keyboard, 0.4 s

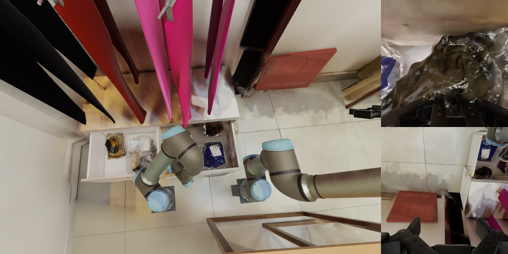R 660 661 294, -4 88 48, -99 2 -14, 88. L -40 1518 233, -1 100 0, -100 -1 -9, 17. Camera 1764, 0 95 32, 100 0 0

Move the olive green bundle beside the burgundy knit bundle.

L> f6 x17
